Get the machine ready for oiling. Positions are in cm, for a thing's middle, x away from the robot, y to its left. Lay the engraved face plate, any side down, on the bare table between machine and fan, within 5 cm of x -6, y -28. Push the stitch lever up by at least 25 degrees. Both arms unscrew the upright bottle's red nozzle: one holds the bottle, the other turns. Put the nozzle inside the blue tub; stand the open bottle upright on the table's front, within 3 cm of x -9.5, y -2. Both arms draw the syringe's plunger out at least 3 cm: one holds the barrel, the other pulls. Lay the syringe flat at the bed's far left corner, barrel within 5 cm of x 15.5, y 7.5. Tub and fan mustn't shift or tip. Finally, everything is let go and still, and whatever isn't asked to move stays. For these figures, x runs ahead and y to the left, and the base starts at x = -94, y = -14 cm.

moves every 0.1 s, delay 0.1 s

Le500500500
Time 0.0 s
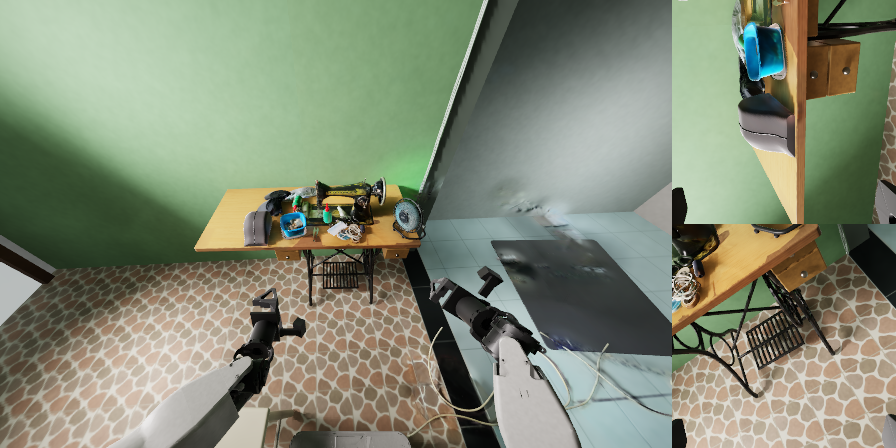C545 R576638324500561579585542468089e577650182 L453656326501537593500593463089e379616198 E500544

L502499502500500499500e500500502
L503500503499500498500e500500504
L503502504498500496500e499500506
L502501507498500496500e498500508
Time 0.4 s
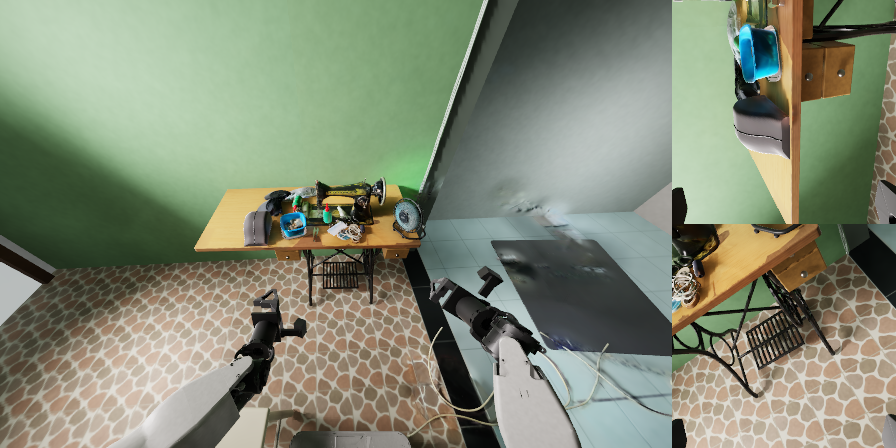C545 R576638324500561579585542468089e577650182 L454658326501539592503592461089e379616200 E500544

L503502508498500495500e498499511
L505502508497500494500e498499512
L505502509497500494500e497499514
L504501511497500493500e497498515
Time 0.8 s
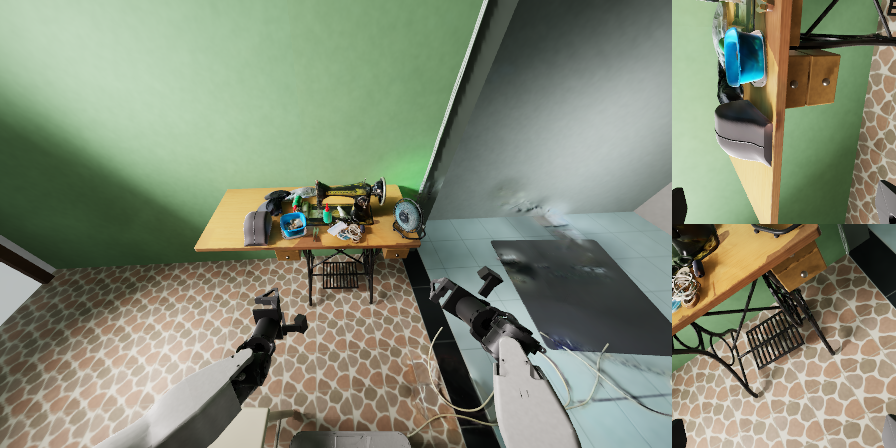C545 R576638324500561579585542468089e577650182 L455660328504544590511589455089e378615204 E500544

L504502512496499492500e497498517
L504501513495499492500e497497518
L504501514495499492500e496497519
L504500515495499491500e496496520
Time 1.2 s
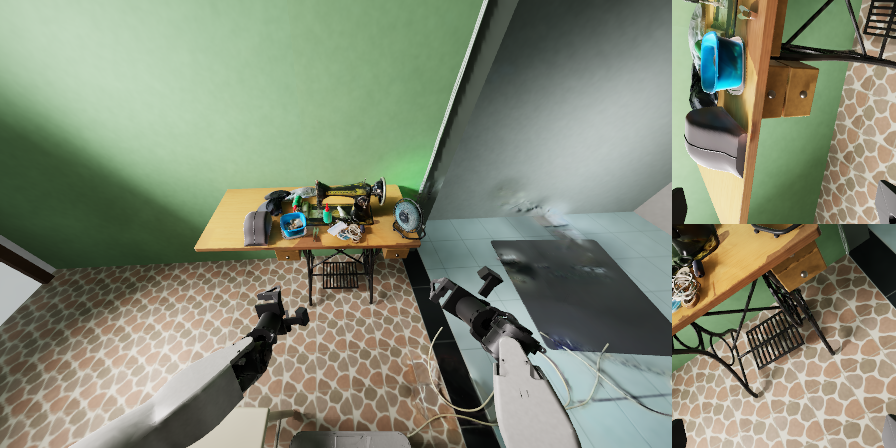C545 R576638324500561579585542468089e577650182 L457663332508551586521583449089e377614209 E500544

L503500515495498491500e496494521
L502499516495498491500e496494521
L502498517495497490500e495493521
L501497517495497490500e495492521
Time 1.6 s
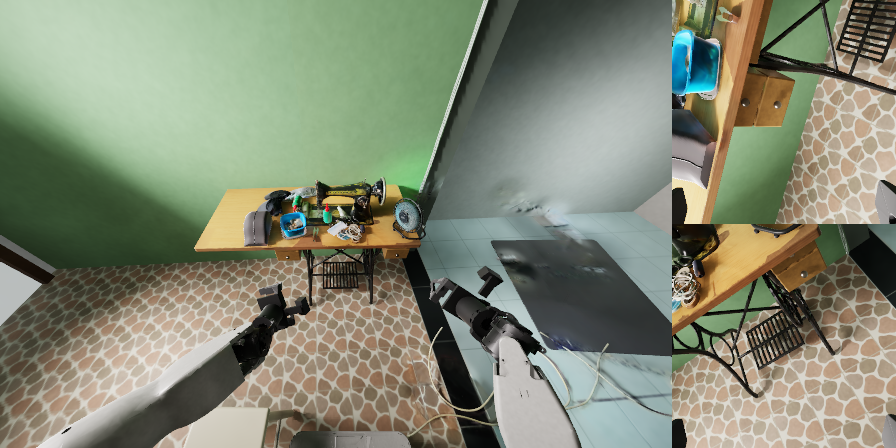C545 R576638324500561579585542468089e577650182 L458665336513558580535573441089e375612218 E500544

L501497516494497490500e495491521
L499495517494496490500e495490521
L498494517494495490500e495489521
L497493518495495490500e495488520
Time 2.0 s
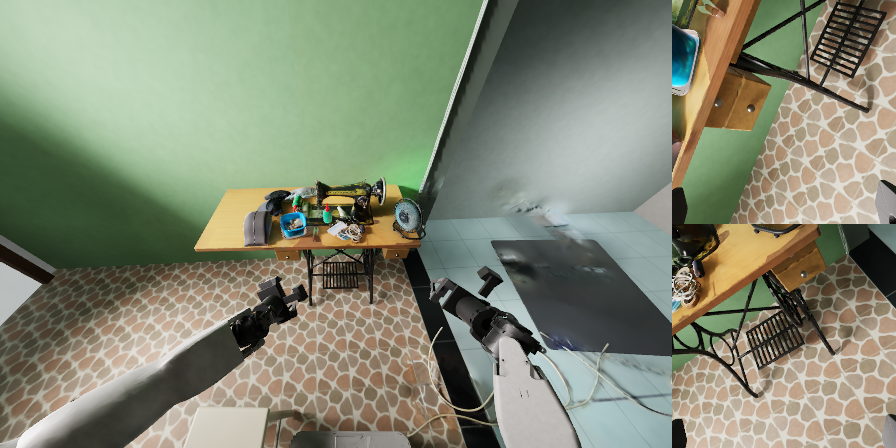C545 R576638324500561579585542468089e577650182 L458666340517564575548561437089e373609224 E500544

L496492518495494490500e495488520
L495491518495494491500e495487519
L495490518495494491500e495487518
L494489518495493491500e496487517
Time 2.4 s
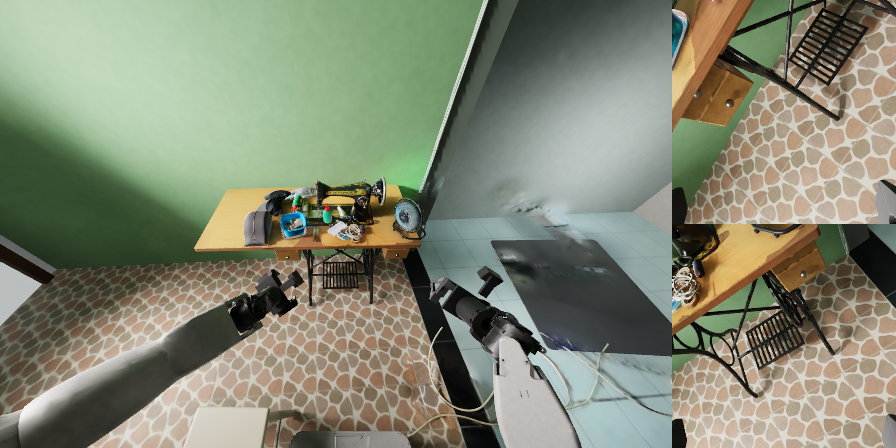C545 R576638324500561579585542468089e577650182 L457666345520569569561547436089e372604231 E500544

L493488517495493491500e495486516
L493488517495493491500e495486515
L492487517495492491500e496486514
L491487517495492491500e496486513
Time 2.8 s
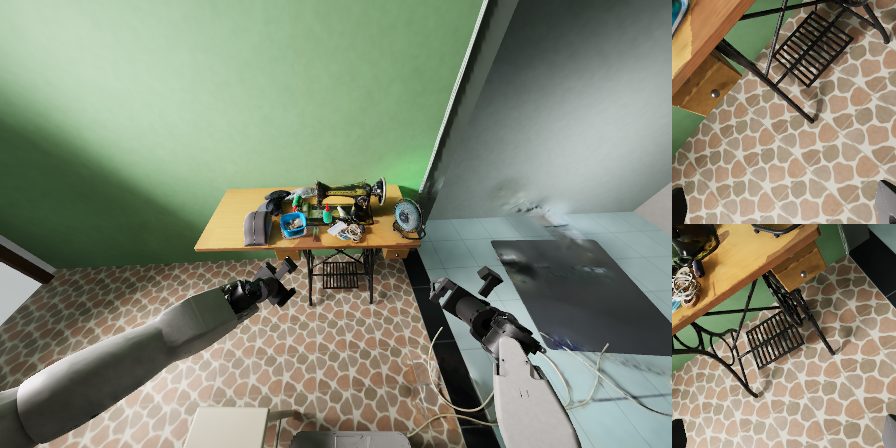C545 R576638324500561579585542468089e577650182 L454663350522573565573532439089e370599237 E500544

L492487515496493492500e496486512
L491487514496493492500e496486511
L491486514496492492500e496487510
L491486514497492493500e497488509
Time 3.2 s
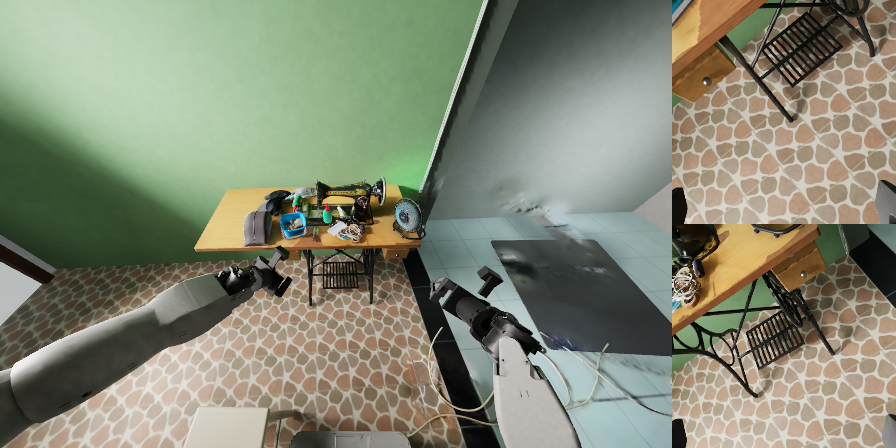C545 R576638324500561579585542468089e577650182 L451660354524575561582517446089e369594241 E500544

L492486513497493494500e497488508
L493488511497494494500e497489507
L493488511498494495500e497490506
L494488510498495495500e498491505
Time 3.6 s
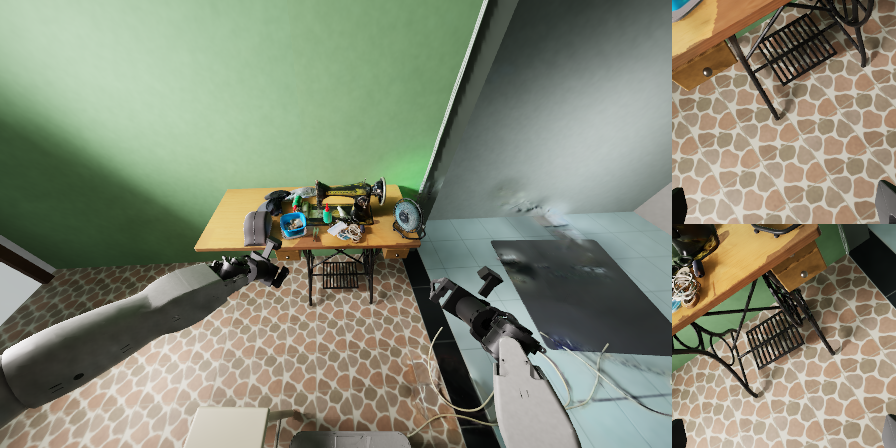C545 R576638324500561579585542468089e577650182 L448657358525577559588506454089e367589244 E500544

L495490508498496496500e498492504
L496491507499496496500e498493504
L497493505499497497500e499495503
L498494504499498498500e499497502
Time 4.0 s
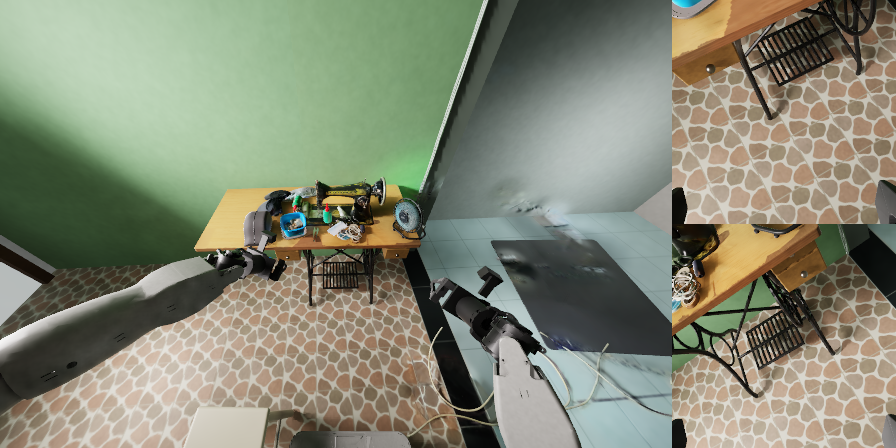C545 R576638324500561579585542468089e577650182 L446654360526577558591501458089e367587245 E500544

L499496503e500498502
L500497502e500499501
L501498501
hold
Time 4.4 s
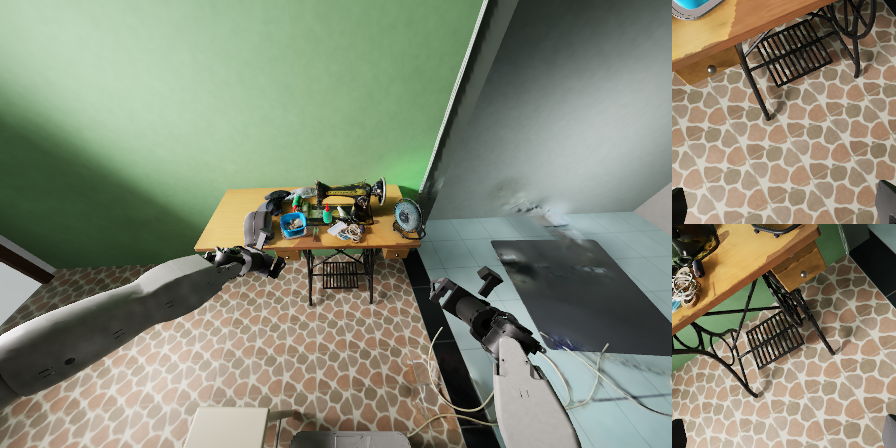C545 R576638324500561579585542468089e577650183 L446654361526577558591500459089e367587246 E500544

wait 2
B505500500
B510500500
B515500500
B518500500
B520501500
B520501500
